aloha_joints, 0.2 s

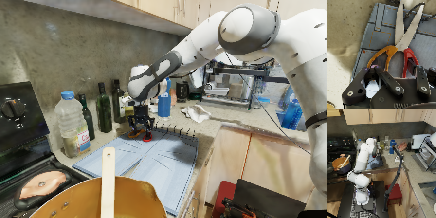R joints -34 38 20 -92 -16 128 -114, 666 -205 25, 2 0 -100, -97 -26 -2, 62. Camera 201 372 432, 47 -81 -34, -86 -51 1
[-0.589, 0.656, 0.347, -1.607, -0.274, 2.234, -1.986, 0.71]

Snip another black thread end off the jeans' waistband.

[-0.605, 0.677, 0.344, -1.559, -0.267, 2.194, -2.016, 0.71]
